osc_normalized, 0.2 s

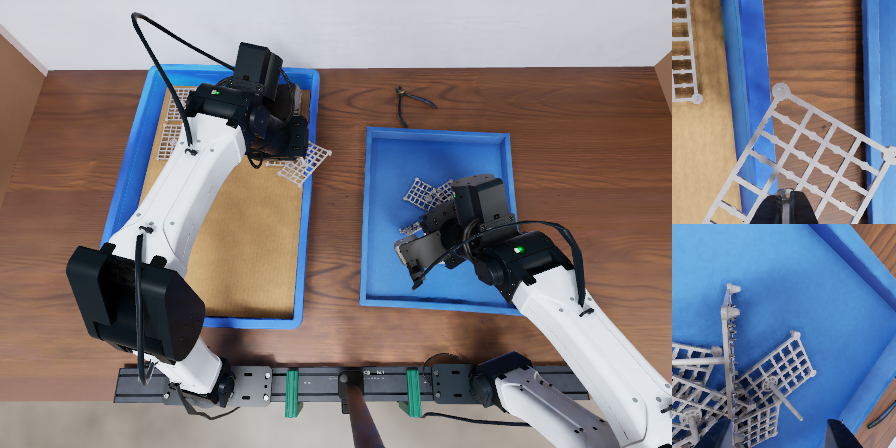R 279 -143 150, 48 24 -85, 71 46 53, 29. L 417 101 200, 32 -31 -89, -13 -95 28, 3. Camera 55 28 794, 34 0 -94, 0 -100 0

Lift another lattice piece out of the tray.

[0.028, -0.067, -0.119, -0.063, 0.066, -0.042, 0.34, 0.154, 0.240, -0.044, 0.151, -0.024, 0.284, 1.00]
